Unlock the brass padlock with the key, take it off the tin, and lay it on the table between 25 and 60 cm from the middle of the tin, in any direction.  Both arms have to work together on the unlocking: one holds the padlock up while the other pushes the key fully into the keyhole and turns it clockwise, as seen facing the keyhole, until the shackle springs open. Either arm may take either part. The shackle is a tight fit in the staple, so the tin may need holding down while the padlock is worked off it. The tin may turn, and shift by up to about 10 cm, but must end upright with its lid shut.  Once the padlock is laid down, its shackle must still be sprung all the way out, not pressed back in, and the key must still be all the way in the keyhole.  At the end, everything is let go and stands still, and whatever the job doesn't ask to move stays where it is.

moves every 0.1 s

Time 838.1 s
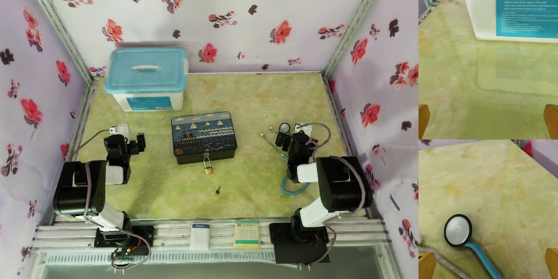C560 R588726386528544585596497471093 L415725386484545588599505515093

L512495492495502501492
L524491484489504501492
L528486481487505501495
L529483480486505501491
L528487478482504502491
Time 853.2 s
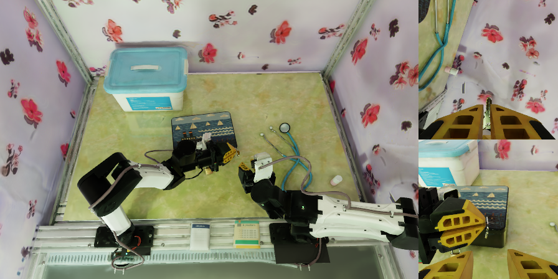C560 R529691340467532589594507532027 L523698354594511533499406534004

hold
R497503504
R495506508500499501500
R493508512500498502494
R492510514500497503494
R491513514499496502494
R489514513499495502500
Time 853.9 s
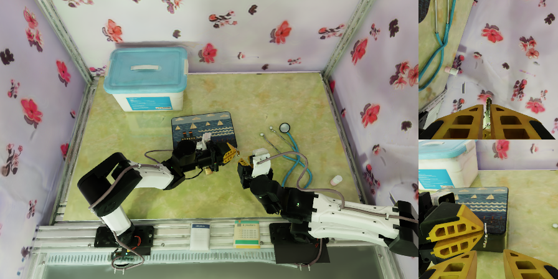C560 R528693345468532589595510531020 L523698354594511533499406534004

R490511508500495501500
R491509507500495501500
R492508507501496501500
R494508509501497501500
R494509509501497500500
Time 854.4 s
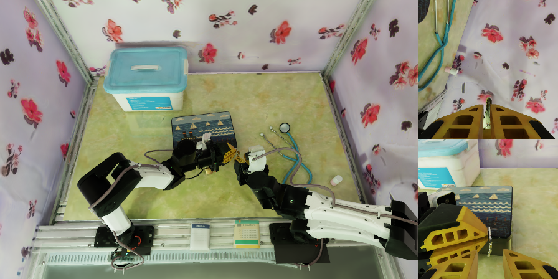C560 R526695347466533588594511532019 L523698354594511533499406534004

R495508507501497500500
R495507507501497500500
R495507508501497500500
R496508507
R497507505501497500500
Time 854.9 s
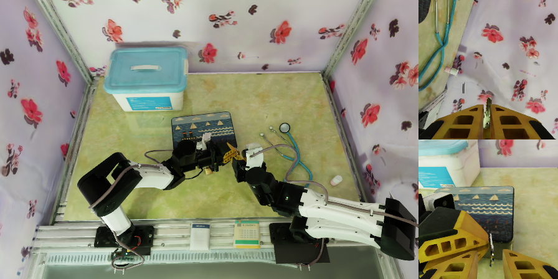C560 R524696350466533588594510532019 L523698354594511533499406534004

R498505502501497501500
R499505501
R500506501
R501507501
R500505501
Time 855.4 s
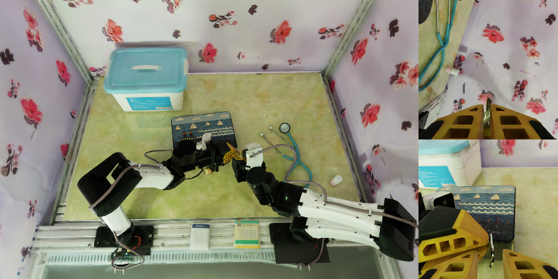C560 R524697351465533588594511533019 L523698354594511533499406534004

hold
R499498500
hold
hold
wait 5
R501500501500500500495
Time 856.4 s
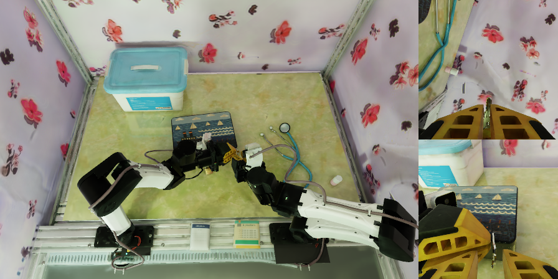C560 R524697351464532587593511535018 L523698354594511533499406534004

R502501502500500500495
R502501502500500500495
R501500502
hold
R499498501
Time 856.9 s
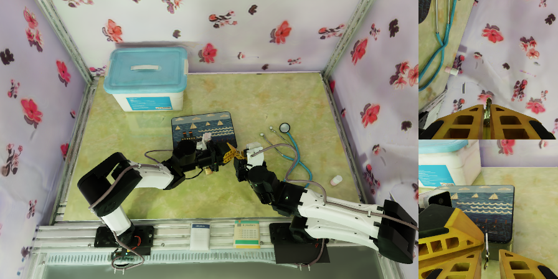C560 R525698352465533588593510534013 L523698354594511533499406534004

R498498500
R498498500
R498498500
R498498500500499500488
R499498500500500500488
R501499500
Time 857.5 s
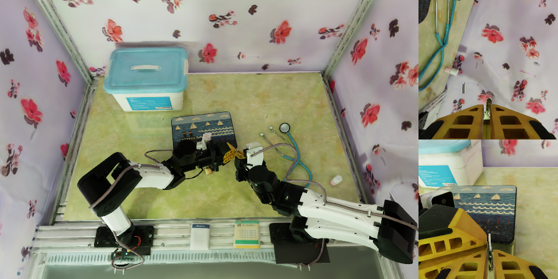C560 R524698352463532587593511535002 L523698354594511533499406534004

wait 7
R501499501
R501499501
R501499501
hold
hold
hold
hold
L499501499500500500516
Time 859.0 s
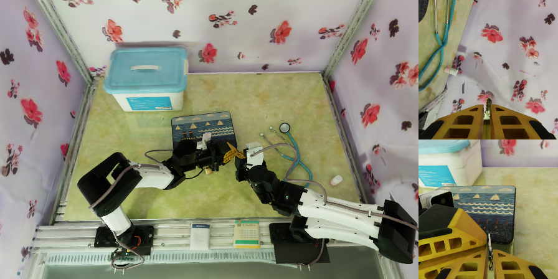C560 R524698352464532587593510535002 L523698354594511533499406534004

L499501499500500500516
L499501499500500500512
R496500499
R495500499500497501499
R495500499500497502499
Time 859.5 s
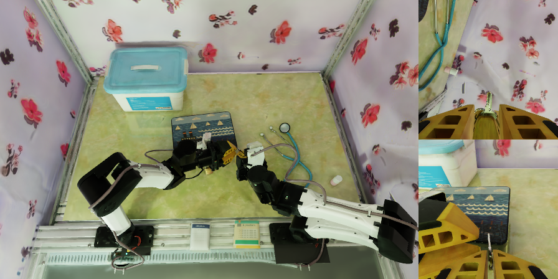C560 R526698352467532589594509532002 L523698354594511533499406534019

R495499499500497502499 L487501495502498508518
R495499498500497502499 L475501491504497515518
R501500498500497502499 L473507489505495522511
R509500499 L478518490505494527500
R515500499 L484538493502493532500
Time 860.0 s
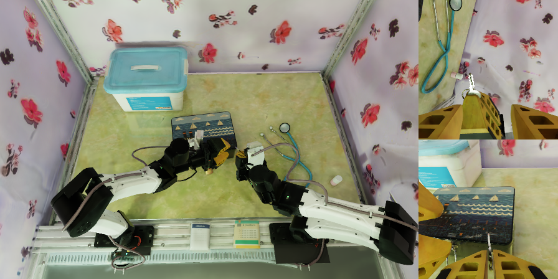C560 R526696352464531588593512534002 L516693351590520539511404525038

R521504499 L489545493501493534500
R522511498499499496499 L490538494503493533500
R522517497498498494499 L490527496506493531500
R521518496497498494499 L489522497507493530500
R521518496497498494499 L488521498507492530500
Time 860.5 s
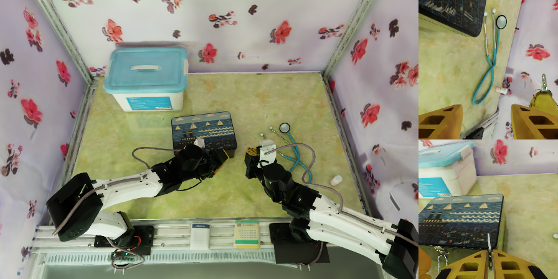C560 R533694353464528589593515533002 L514704347575548546543412522038

R520518495497498494499 L487522498507492531500
R520519496497498493499 L485522498507491531500
R519520495496497493499 L484524499506491531500
R519520495496497494499 L483528499506491533500
R512520495496497494499 L482531498506491534505
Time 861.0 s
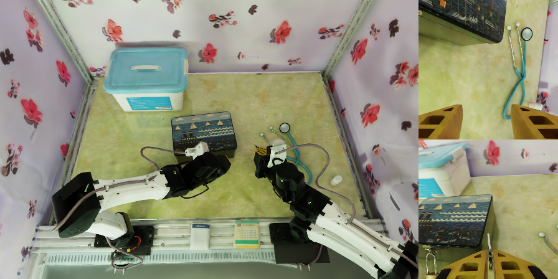C560 R541694353465528590594514532002 L513708345556562555564425518038

R506520494496497494499 L481530497506491534505
R501519495497497494499 L480527497507490533500
R501518496497498495499 L479525498507490533500
R502516497497498495499 L479524498507490533500
R502515497497498496499 L478524497507489533500
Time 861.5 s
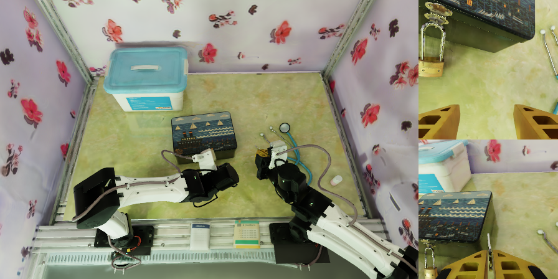C560 R542696352464530588593513534002 L511716342527572564586452518043

R502512497498499497499 L476523496508489533500
R502508498 L474522496508489533500
R501503499 L473520496508489533500
L472519497509489534500
R500498501 L472519501508491529500
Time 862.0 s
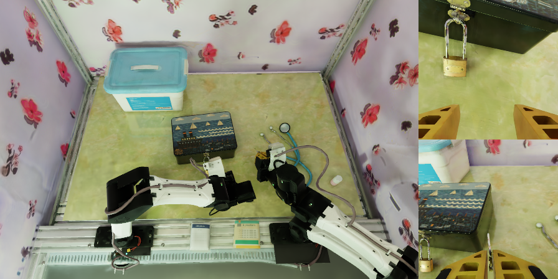C560 R542699352464533587593511534002 L510723340499571571595478523043

L472518505507493525500
L473515508506494520500
R500498500 L479511509505495516500
R500498500 L482510508504496514500
L483509508504497514500
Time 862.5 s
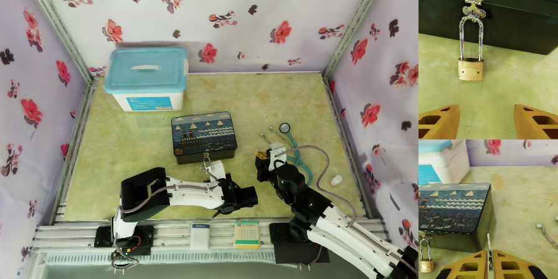C560 R542699352464532588593511534002 L506728341488567573596489525043

L483510508504496514500
L483510508503497514500
L483509508503497513500
L483506507503497512500
L484505505503497512500
